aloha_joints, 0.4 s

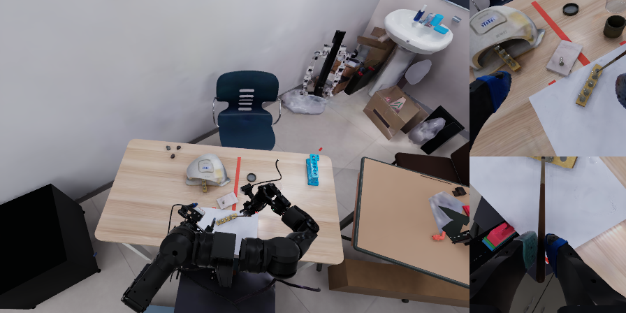R joints 45 34 -63 82 78 1 -79, 240 -51 126, -24 37 -90, 59 -68 -43, 6. L joints 52 -32 -3 128 -12 -9 7, 205 128 195, 81 -39 -44, -49 -86 -13, 94. Camera -160 -11 1254, 53 3 -85, 11 -99 3
[0.899, -0.567, -0.052, 2.233, -0.204, -0.153, 0.117, 1.00, 0.791, 0.591, -1.101, 1.425, 1.366, 0.026, -1.375, 0.07]

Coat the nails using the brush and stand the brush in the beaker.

[0.756, -0.566, 0.016, 2.220, -0.236, -0.160, 0.305, 0.92, 0.762, 0.632, -1.091, 1.466, 1.383, 0.009, -1.367, 0.00]
